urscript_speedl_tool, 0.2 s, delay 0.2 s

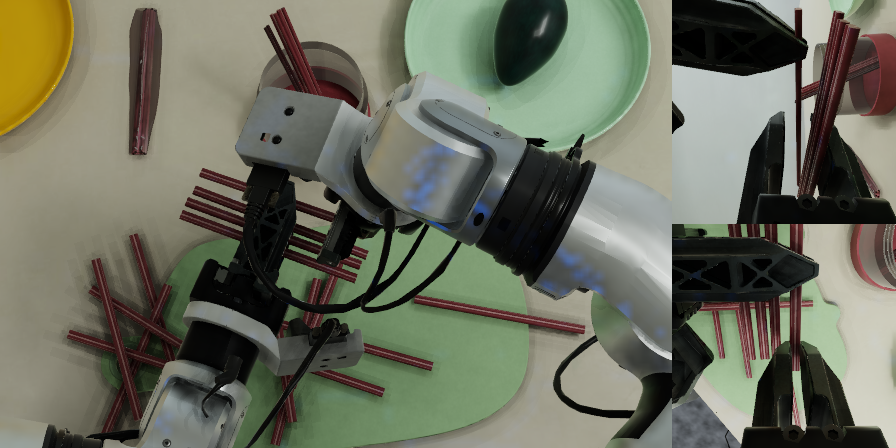R 0 725 280, -23 97 7, 35 1 94, 5. L -49 732 297, 35 1 94, -12 99 3, 18. Camera 833, -2 93 36, 100 2 0

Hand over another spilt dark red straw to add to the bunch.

speedl(in_tool([-0.002, 0.002, 0.000, 0.00, 0.00, 0.00]), a=5) # right
rq_move(255) # right
speedl(in_tool([0.000, 0.000, 0.000, 0.00, 0.00, 0.00]), a=5) # left
rq_move(195) # left
